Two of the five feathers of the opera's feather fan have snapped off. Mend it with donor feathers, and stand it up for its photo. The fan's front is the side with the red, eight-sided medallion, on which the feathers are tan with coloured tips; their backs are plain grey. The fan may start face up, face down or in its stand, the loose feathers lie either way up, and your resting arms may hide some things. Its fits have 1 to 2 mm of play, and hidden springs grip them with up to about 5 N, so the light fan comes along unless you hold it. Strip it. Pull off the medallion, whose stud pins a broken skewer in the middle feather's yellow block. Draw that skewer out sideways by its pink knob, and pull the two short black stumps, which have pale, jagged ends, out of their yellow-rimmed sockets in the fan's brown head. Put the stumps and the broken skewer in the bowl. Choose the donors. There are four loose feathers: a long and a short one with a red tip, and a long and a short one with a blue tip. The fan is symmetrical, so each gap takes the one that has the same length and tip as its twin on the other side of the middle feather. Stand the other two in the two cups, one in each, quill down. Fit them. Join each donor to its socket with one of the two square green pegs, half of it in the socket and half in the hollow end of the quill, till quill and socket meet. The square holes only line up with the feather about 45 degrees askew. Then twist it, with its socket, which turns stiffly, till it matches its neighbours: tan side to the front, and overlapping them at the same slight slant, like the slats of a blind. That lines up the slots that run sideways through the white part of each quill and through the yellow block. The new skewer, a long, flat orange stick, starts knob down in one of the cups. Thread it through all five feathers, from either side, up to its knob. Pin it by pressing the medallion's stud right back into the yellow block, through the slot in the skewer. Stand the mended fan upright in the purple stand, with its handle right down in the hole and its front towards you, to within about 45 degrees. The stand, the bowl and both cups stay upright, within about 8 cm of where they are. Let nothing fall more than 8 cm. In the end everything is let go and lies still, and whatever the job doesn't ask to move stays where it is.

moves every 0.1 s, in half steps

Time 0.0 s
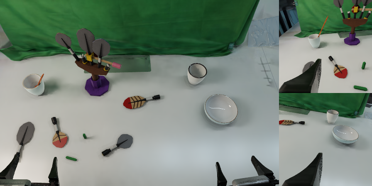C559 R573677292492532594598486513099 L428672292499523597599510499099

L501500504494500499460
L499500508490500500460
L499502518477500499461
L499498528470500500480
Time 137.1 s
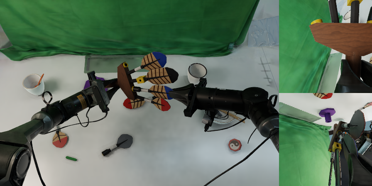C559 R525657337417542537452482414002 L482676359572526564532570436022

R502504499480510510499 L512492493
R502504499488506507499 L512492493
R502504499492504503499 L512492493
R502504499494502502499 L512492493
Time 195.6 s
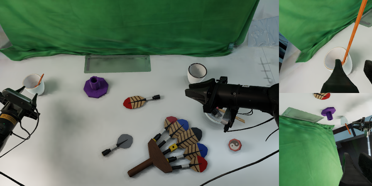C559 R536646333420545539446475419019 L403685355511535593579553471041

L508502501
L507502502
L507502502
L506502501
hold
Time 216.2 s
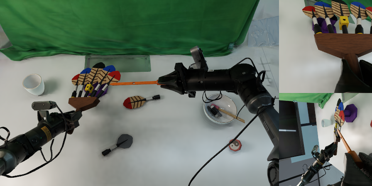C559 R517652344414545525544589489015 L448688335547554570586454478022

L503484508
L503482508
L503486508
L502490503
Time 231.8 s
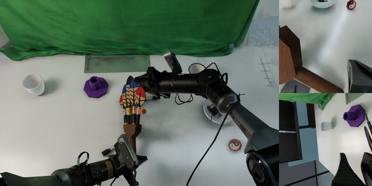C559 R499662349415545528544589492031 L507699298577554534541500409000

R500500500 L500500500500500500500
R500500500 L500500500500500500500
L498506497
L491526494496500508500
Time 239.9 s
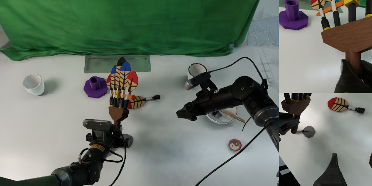C559 R539675331450585517570529565055 L480692327529555579596482478022

R593546464520442446500 L386440581549530561490
R594544463515440447500 L378446567549532566490
R597538463512438449500 L373458546542534574490
R600534464509438448500 L370466529536534576490
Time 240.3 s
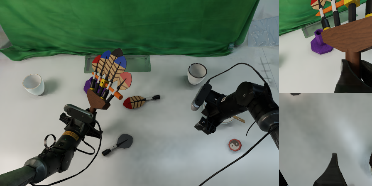C559 R554681325472595512548503588055 L457689337524549584589524461022

R602528463505438449500 L370478506527534577490
R603524464502438449500 L371490490520534577490
R604520463498436450500 L375506468511536576490
R606516465495436449500 L378516453504536576490
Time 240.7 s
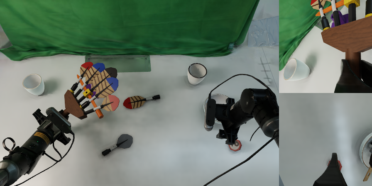C559 R570685320495599509513492599055 L433691334517554582560560448022

R600512467491440454500 L390526434496534570490
R595510467490442455500 L399530423491534566490
R571524475491458467500 L428538436493528548490
R551538482491472477500 L455546452495522534490
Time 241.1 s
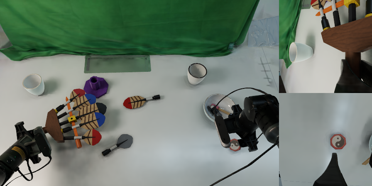C559 R583687314515599506481497598055 L415699321509566575526571435022

R530542493495488489500 L483540480502514516490
R516538501499496496500 L496534498504506505490
R510528503 L500522507506500498490
R507518502 L499516513508496494490
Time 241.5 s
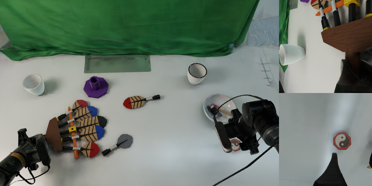C559 R585691314518598506478498597055 L414706319510567573518571432022

R506512501 L501506512506496495490
R507510500 L500502507506496498490
R507510500 L501498504
R507510500 L501498504
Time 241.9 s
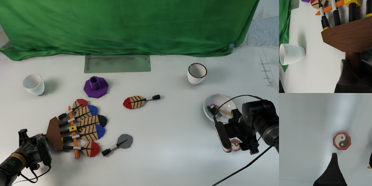C559 R585692314518598506478498597055 L414707319510566575519572434022

R504508499 L499498506
R503506498 L499498506
R502502499 L501498504
L502496503
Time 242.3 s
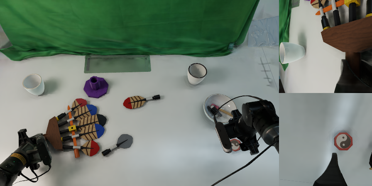C559 R586693314518598505478499598055 L413707319509566575520573434022

L502496503
L502498503
L503498500
L503496500
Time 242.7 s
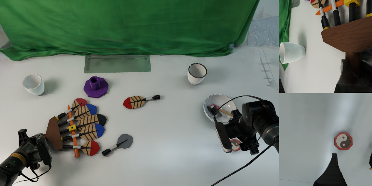C559 R586693314518598505478499598055 L413707320509565575520573434022

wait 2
R500510500 L501498502500500497514
R502522499 L501498502500500497513
R502544496 L500498500500502500510
R502562496
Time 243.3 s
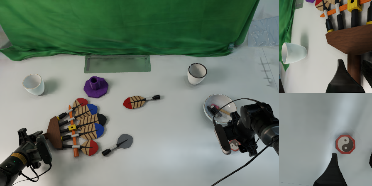C559 R586697313518598505478499597055 L414706320511564576522573436033

R503560498 L494502492
R504550502 L493496488
R505536504 L492488479
R505528504 L491484467
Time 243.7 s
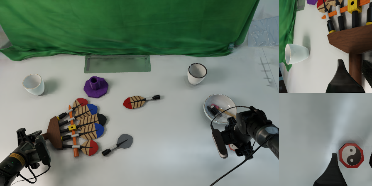C559 R587705313518598505478499597055 L414704320511563577521574436033

R504520502 L491482457494498502500
R503514500 L493482450493498500500
R501508502 L496486454492498499500
R500504500 L496488458492498499500
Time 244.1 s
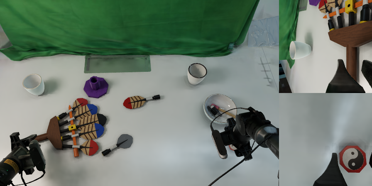C559 R587708314518598505478499597055 L413699314511563577521574436033

L499498471493500500500
L499504481
L500506490
L500506493
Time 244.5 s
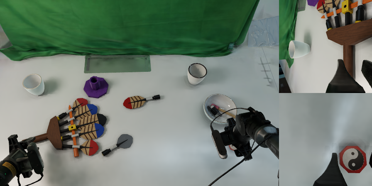C559 R587708314518598505478499597055 L413698311511564576520573435033

L500506493
L500506493
L498506494
L499504496
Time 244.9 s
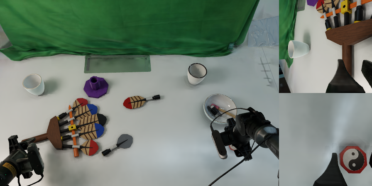C559 R587708314518598505478499597055 L413698311511565575521573435033

L498502497
hold
hold
hold
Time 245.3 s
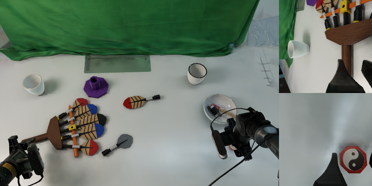C559 R587708314518598505478499597055 L413698311511565575520573434033

hold
R500500500500500500460
R500500500500502500460
R500500500500500500460
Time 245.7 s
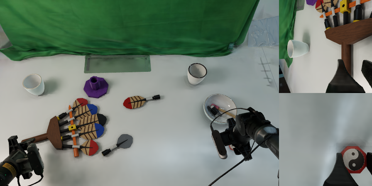C559 R587708314518598505478499598041 L413698311511565575520573434033

R500500500500500500460
R500500500500500500460
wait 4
R500484500
R500466500
R480444510501506504490 L490500500502494499500
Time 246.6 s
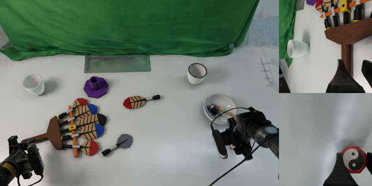C559 R587706314518598505479499598041 L413698310511565575521573434033

R457426519500512507490 L479498498500490497500
R406438531497522517490 L467498489501482494500
R364456538498530524490 L458500484503476490500
R339472531493536528490 L461500487502482499500
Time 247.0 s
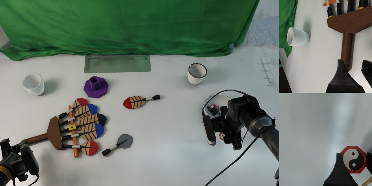C559 R573697320511599504489497599041 L406699308503565576529572437033

R329480521489536528490 L470498492501490504500
R329480517489534525490 L482498499499496506500
R330478518491530524490 L488498501
R333476526495528524490 L492498503
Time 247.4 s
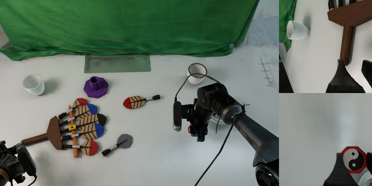C559 R549695324500600499505501600041 L404699307500566575531572437033

R333476533497526522490 L495496504
R331476530499522523490 L496496505
R329476524499520523490 L496496505
R329476511498520524490 L495496504
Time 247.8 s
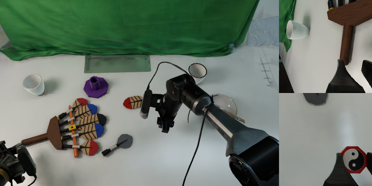C559 R518692331487599501519502598041 L404699307500566575530572437033

R328476502496520525490 L495496504
R327476501498518524490 L497496502
R328476502502516523490
R328476509508516524490
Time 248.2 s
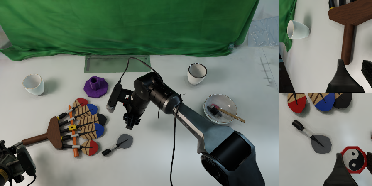C559 R490691333476597504528503596041 L403699307500566575529572437033

R330478515511516525490
R329478511515516527490
R333478506516516528490
R337480488515516531490
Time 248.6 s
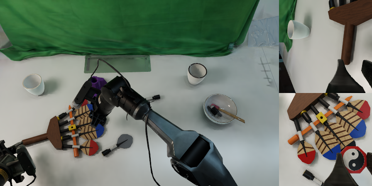C559 R461690335463592515537500593041 L403699307500566576529572437033

R339478474513518535490
R370496464510514530490
R400512462506512525490
R442518475503506515490
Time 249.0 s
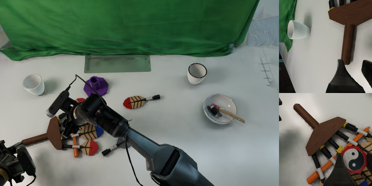C559 R441693329452585522544501590041 L403699307500566576529572437033

R470514492504504512490
R487508502504502509490
R492506503505502506490
hold
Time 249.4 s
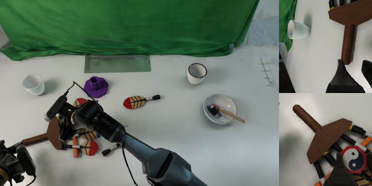C559 R438698329451584523545502589041 L403699307500566576530572438033

R499492498
R499484498502500506490
R499480498503498508490
R499484496502498506490
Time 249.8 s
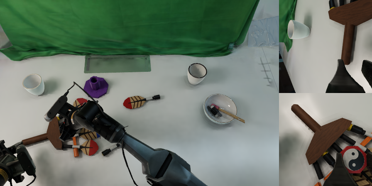C559 R438698330451584524545501589041 L403699307500566576530572438033

R499488496
R500492497
R500492497
R500492497
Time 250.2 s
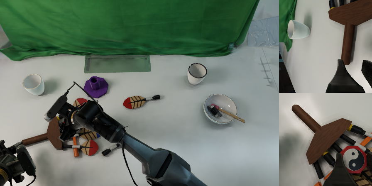C559 R438698329450584524545502589041 L403699307500566576530572438033

R500492497
R502494499
hold
hold
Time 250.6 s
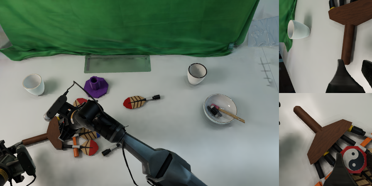C559 R438697329450583523545502590041 L403699307500566576530572438033

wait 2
R505506504504500499490
R505512511506498495490
R504512509506498495490
R503510508
R503510508
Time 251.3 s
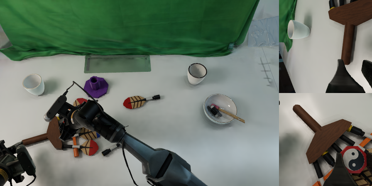C559 R438697330450583524543500590041 L403699307500566576530572438033

R504510505
R502510506
R502510506
R502510503
R500508503
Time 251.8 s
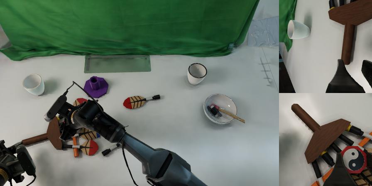C559 R438697330451584525543499590041 L403699307500566576530572438033

R500508503
R500508500
R500506500
hold
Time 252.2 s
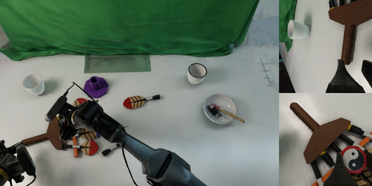C559 R438698330451584525543499590041 L403699307500566576530572438033

hold
hold
R500496500
hold
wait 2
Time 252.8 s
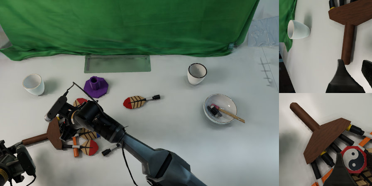C559 R438698330451584525543499590041 L403699307500566576530572438033

hold
hold
hold
R502502499
R504502499
R504502499
R503502500
R503502500
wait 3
R501504502
R503508500
R503508500
R502508499
R502506499
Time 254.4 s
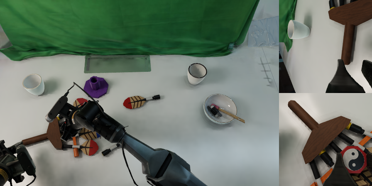C559 R439700330452584525543499590041 L403699307500566576530572438033

R500504500
R500504500
R500504500
R499504498
